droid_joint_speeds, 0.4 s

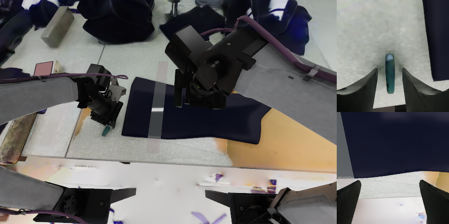R joints 44 103 95 -65 18 44, 293 -73 166, 41 -4 -91, -6 -100 1, 86. L joints -11 102 59 -41 1 9, 279 256 14, 9 -4 -100, -35 -94 0, 36. Camera 69 1 568, 43 2 -90, 3 -100 -1

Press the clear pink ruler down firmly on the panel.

[0.01, 0.00, 0.01, -0.01, 0.01, 0.02, 0.00, 0.00, 0.00, 0.00, 0.00, -0.01, 0.00, 0.59]
